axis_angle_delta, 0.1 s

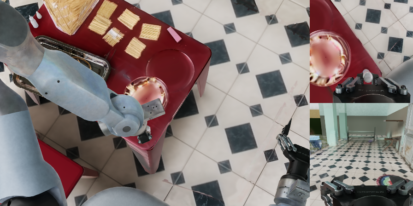R 547 -221 158, 96 11 -24, 12 -99 2, 103. L 314 172 43, 14 -11 -98, -61 -80 0, 19. Camera 122 26 1210, 23 14 -96, 52 -85 0

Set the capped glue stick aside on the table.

left position: 0.0 0.0 0.0; rotation: -0.84 0.47 0.28 0.1; gripper: 0.4
